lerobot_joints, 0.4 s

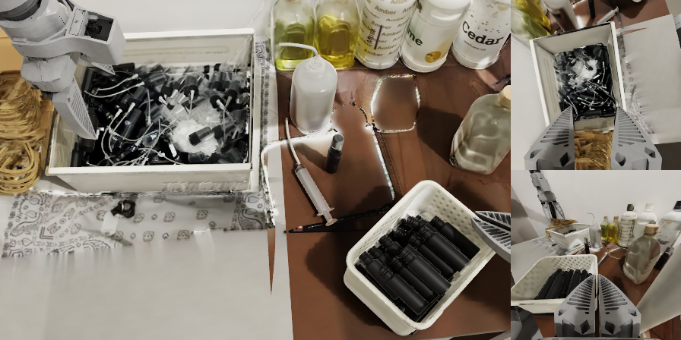R joints -105 -30 42 -115 26 -11 57, 332 -361 100, 67 53 -52, 59 -80 -6, 5. L joints -46 48 107 -94 -16 26 -66, 564 179 153, 7 -12 -99, -96 27 -10, 96. Camera 67 -3 894, 44 -5 -90, -11 -99 0
{"right_j1.pos": -104.9, "right_j2.pos": -29.8, "right_j3.pos": 42.0, "right_j4.pos": -114.6, "right_j5.pos": 26.5, "right_j6.pos": -10.8, "right_j7.pos": 56.6, "right_grip.pos": 4, "left_j1.pos": -45.6, "left_j2.pos": 47.8, "left_j3.pos": 107.5, "left_j4.pos": -93.8, "left_j5.pos": -16.1, "left_j6.pos": 26.4, "left_j7.pos": -66.3, "left_grip.pos": 80}

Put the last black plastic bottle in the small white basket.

{"right_j1.pos": -105.0, "right_j2.pos": -29.9, "right_j3.pos": 41.9, "right_j4.pos": -114.7, "right_j5.pos": 26.3, "right_j6.pos": -11.1, "right_j7.pos": 56.5, "right_grip.pos": 1, "left_j1.pos": -38.8, "left_j2.pos": 43.0, "left_j3.pos": 107.3, "left_j4.pos": -72.0, "left_j5.pos": -15.9, "left_j6.pos": 13.6, "left_j7.pos": -66.0, "left_grip.pos": 81}
